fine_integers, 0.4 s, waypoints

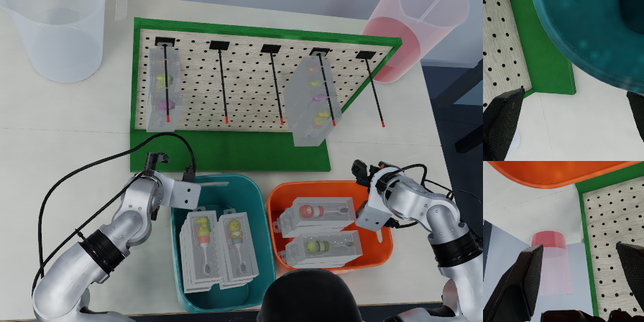R 325 -241 229, 60 -16 -78, 30 95 3, 60. L 336 150 124, 46 -23 -86, -84 18 -51, 82. Camera 8 211 978, 39 -24 -89, -7 -97 23
32460,-24096,22884,3917,24427,-893,6001,33645,15012,12368,-17393,22196,-7081,8240

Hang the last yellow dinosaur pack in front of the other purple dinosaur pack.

31544,-26274,21170,4462,26329,-1081,6032,32897,14408,15887,-10364,26237,-3750,6040
